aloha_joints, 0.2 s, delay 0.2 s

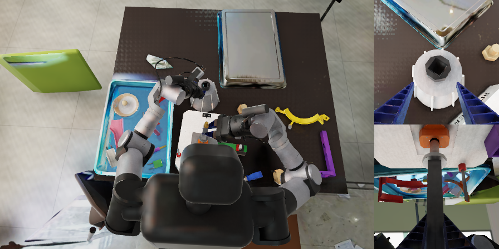R joints -34 -46 17 -117 -85 75 53, 339 -30 243, 8 70 -71, -100 10 -1, 22. L joints -60 19 -22 -64 45 60 104, 597 -6 182, 52 -50 -69, -69 -72 0, 66. Camera -47 22 1341, 35 2 -94, 4 -100 -1
[-1.040, 0.331, -0.384, -1.124, 0.789, 1.039, 1.819, 0.64, -0.585, -0.797, 0.304, -2.039, -1.488, 1.313, 0.925, 0.21]

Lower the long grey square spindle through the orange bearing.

[-1.040, 0.331, -0.384, -1.124, 0.789, 1.039, 1.819, 0.63, -0.565, -0.788, 0.316, -2.026, -1.475, 1.299, 0.900, 0.00]
